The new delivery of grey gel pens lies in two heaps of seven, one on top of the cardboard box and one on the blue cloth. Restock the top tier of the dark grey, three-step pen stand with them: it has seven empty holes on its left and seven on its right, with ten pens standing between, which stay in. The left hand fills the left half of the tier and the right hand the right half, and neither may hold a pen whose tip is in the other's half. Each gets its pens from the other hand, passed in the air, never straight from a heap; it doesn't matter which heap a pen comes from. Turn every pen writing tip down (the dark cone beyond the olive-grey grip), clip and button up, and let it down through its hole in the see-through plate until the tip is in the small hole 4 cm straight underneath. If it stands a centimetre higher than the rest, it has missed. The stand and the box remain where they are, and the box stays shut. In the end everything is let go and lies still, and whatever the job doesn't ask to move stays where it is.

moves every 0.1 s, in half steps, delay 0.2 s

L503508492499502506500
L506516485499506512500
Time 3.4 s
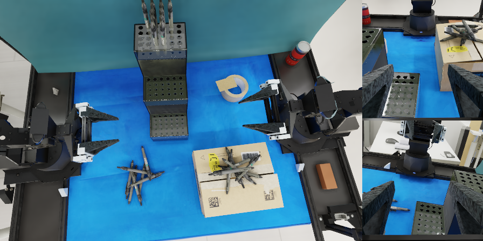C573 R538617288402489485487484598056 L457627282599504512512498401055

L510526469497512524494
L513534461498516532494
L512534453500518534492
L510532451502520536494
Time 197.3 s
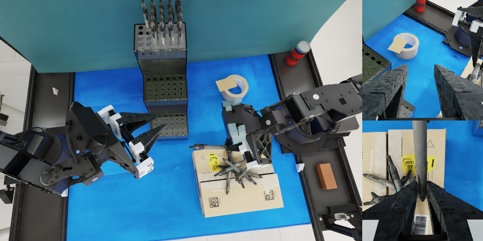C573 R529632270450584480486515598008 L489602281576527559564485424026

R464430550505508545492 L509484495504486480500
R468428549507508545492 L509482495504486480500
R472426547507508543492 L507482493504488480500
R474424547509508543492 L507478493505490478500
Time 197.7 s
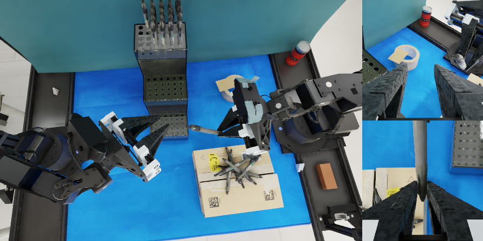C573 R522621278429569484487510599008 L490601280573518566568479430026

R464438536506506535492 L507480491505490478500
R451450524505504525492 L505480489507490479500
R434466510502502514492 L504478486507492477500
R423468503501502508492 L504478486507494479500
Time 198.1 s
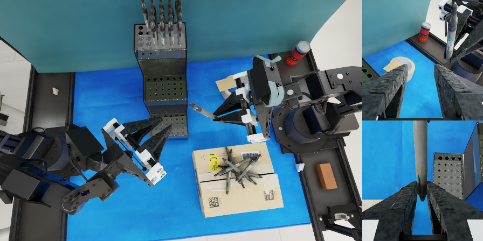C573 R518611284416553489489503599008 L492599278570509570570472434026

R443474501499502506492 L503482490504496484500
R463476504499502506492 L511484505503496488500
R473476505499502506492 L522486517501496490500
R481476506499502506492 L527486531501496492500
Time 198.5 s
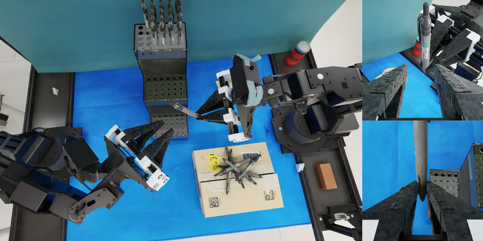C573 R508610284415551490489501599008 L493597276569500572568466435026

R487478505499502506492 L526486539501496494500
R491478505499502506492 L524490539
R491478505497502506492 L520492533
R491478505499502506492 L515492526
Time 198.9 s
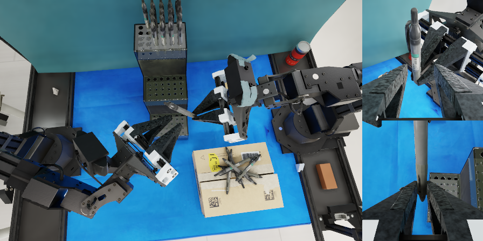C573 R506609284414551490489501599008 L497596279569498573567464435026

R493478505499502506492 L508490519
R496484504 L508490517
R498490504 L510492517
R498494502 L510490521
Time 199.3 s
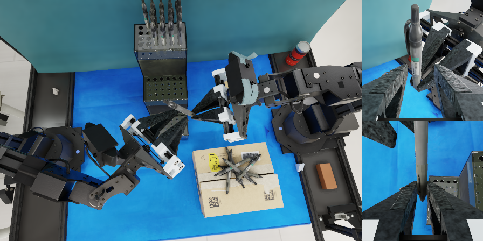C573 R505608284414549490489501599008 L500596282569497573567464435026

L509490523
L506490519
L502490516
L499490512
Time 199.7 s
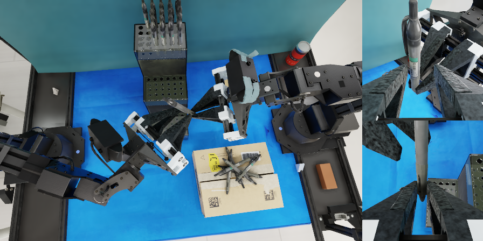C573 R505607284413549490489500599008 L502596284569498572567464435026

L499490510
L499490510
L499492512
L497492510
L497494506
L498494502
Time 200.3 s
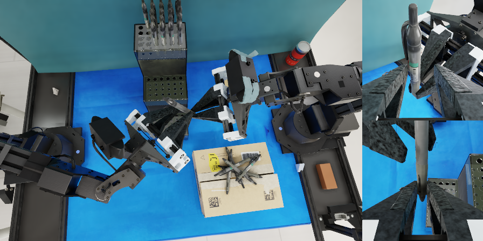C573 R505607285413549490489501599008 L502595285568497573567464435026

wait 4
L498500502
L498502502500500502500
L496502504500500504500
L495502505
L495502505
L495500505
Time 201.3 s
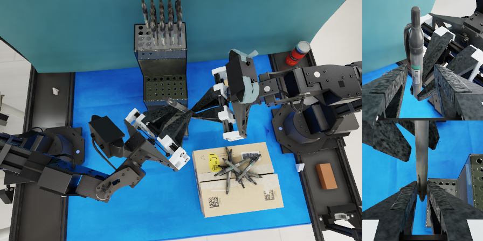C573 R505607285413549490489501599008 L502595286568497573568464436026

L496502504
L496502504
L496502504
L496502504
L498504502
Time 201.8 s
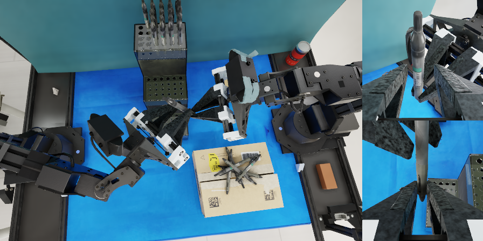C573 R505607285413549490489501599008 L501595286568497573568464436026

L500506500
hold
hold
hold
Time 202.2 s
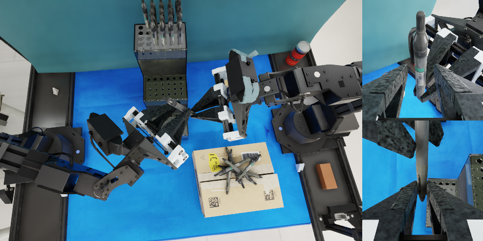C573 R505607285413549490489501599008 L501595286568498574568464436026

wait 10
L500500500500500502473
L500500502500498502473
L502500500500500500486
L500500498500500500492
L502500500500500500492
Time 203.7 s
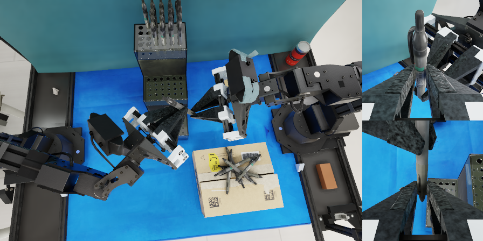C573 R505607285413549490489501599008 L501595286568498574569465436008

L500500500500500500492
hold
hold
R500502498500500500515
R500502500498500500515
R500502500500500500511
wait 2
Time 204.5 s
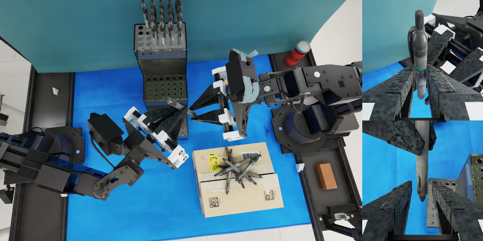C573 R505607285413548490489501599020 L501595286568498574569465436008

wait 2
R514492502
R528484503
R546482501492502497500 L499498506500498502492
R553488498487506492500 L497500510
R544506489475510487500 L493500521497496506492
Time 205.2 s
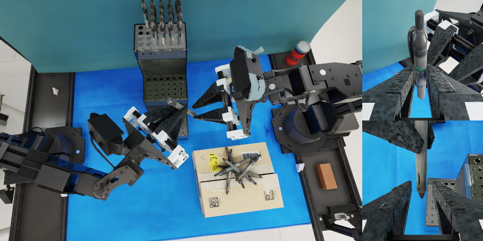C573 R507604285413548490490501599021 L501595287568498574569465436008

R531526479470514484500 L490498531497494508492
R523536475466514482500 L485496539497492508492
R521538474466514480500 L483488540497494508492
R523536477466516480500 L481486538495494507492
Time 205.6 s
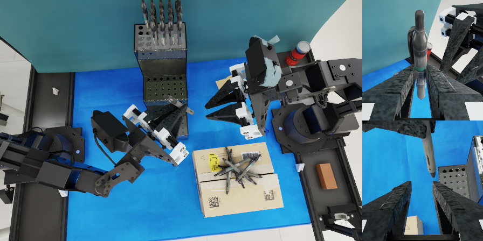C573 R514604284415551489498518598021 L500597289566502575572470437008

R523538475466518480500 L481486538495494505492
R525538475466518480500 L484486536495494505492
R525538473466518480500 L484486536495496505492
R525536477468518480500 L482484536495496505492
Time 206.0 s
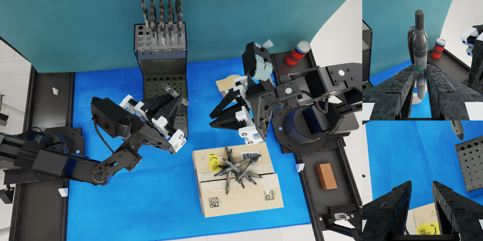C573 R516608281418556487510537592021 L498597294564507577575474440008

R525538477470518478500 L482484536495496505492
R527538477471520476500 L482486534495496505492
R527536477470520478500 L480484536495496505492
R529538479470520478500 L480482534496498504492
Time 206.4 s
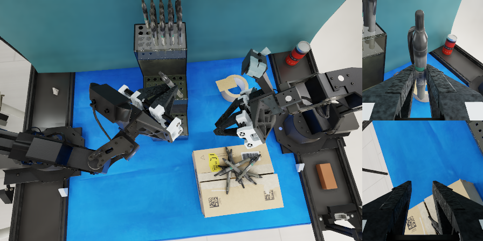C573 R520613277423562484529556578021 L495597300561512578579479442008

R529536479470522478500 L480482534496498504492
R529536479473522477500 L480486532495498505492
R529536479475522477500 L480488534495496505492
R531536479475522477500 L478486532495498505492
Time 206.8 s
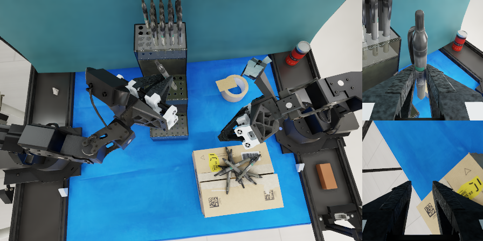C573 R523617274428567481546566559021 L492597305559517579581482444008

R531538479475524475500 L478482534494498503492
R533536480475524475500 L478482532494498503492
R532538482477524475500 L478482530496498504492
R532538482479524475500 L476480529496500504492
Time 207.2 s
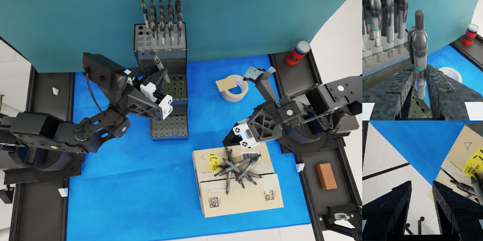C573 R527621271434572479563568537021 L489596310556523579583487445008

R532534482479526475500 L478480530496500504492
R534536482479526475500 L476480529496500502492
R536536484479526475500 L477482527496500502492
R536536486481526476500 L477480525496502502492
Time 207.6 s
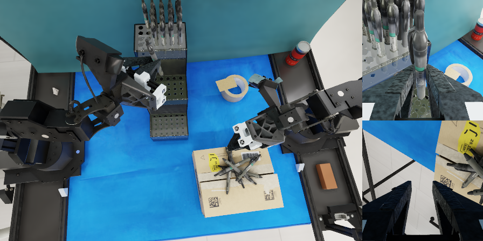C573 R532625268440577478576563513021 L485595315555527579583490446008

R536536486481526474500 L477480525496502502492
R536536486483528474500 L477480525496502502492
R536536486483528474500 L477478525498502502492
R540536487485528472505 L477476523498502500492
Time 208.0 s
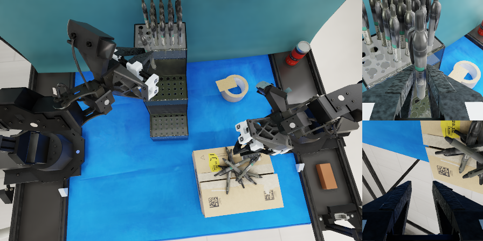C573 R536629266446581476584553489021 L481594319554531578583493445008

R540534489485528472505 L477476523498502500492
R540534489485530474500 L475474521498504500492
R539534491487530472500 L475474521
R539534491487530472500 L476474519498504498492
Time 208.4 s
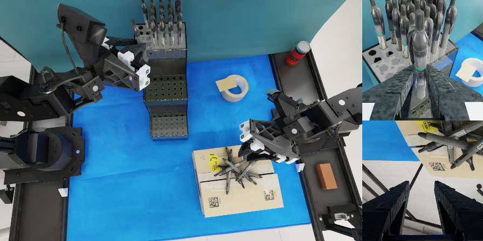C573 R541633264453585476586537466025 L477592323554534577583496444008

R539534491489530473500 L478472520498504498492
R539534491489530473500 L476472519500504498492
R539534493491528475500 L480474516
R533528496496520481500 L486478513500504496492
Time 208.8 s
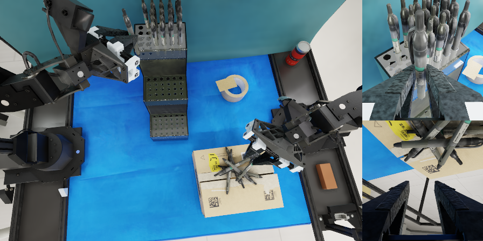C573 R546636262461589475581521445025 L473590326555535576581499442008

R529524497498516484500 L489480509
R527524497498514484500 L489478509
R526524499498516484500 L489478507
R527524497498514484500 L491480509500502496492
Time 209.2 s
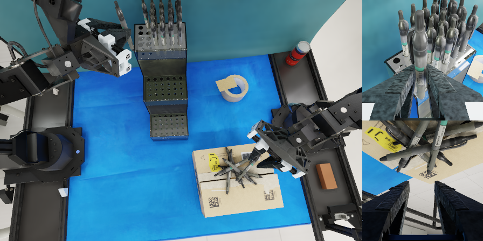C573 R550639261465590475573510433025 L470588328556535575580500440008

R527524497498514484500 L491480509502504496492
R527524497498514484500 L491478507502504496492
R522522499502508486500 L493484505
R516518500503502490500 L500486502
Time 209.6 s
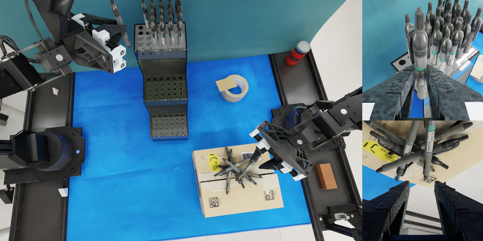C573 R552640261468592476566503425025 L468586329557535574579501439008

R514516502503500492500 L502488502
R512514501503498494500 L502490504
R512516501503498494500 L502490504
R510512499503498494500 L502488502
